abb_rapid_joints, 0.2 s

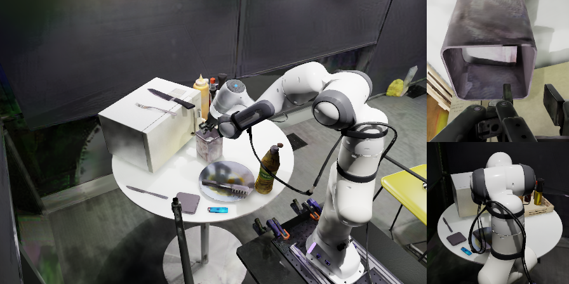R joints 49 6 -32 -130 -5 163 13, 621 183 185, 48 9 -87, -17 99 1, 36. Camera -372 732 1031, 67 -39 -63, -50 -86 0
MoveAbsJ [48.8,5.5,-32.1,-129.5,-5.2,162.6,13.1], vmax, fine, tool0;
g_MoveTo 35.7;

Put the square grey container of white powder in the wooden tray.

MoveAbsJ [48.8,7.2,-31.1,-129.0,-3.9,163.3,12.1], vmax, fine, tool0;
g_MoveTo 35.9;
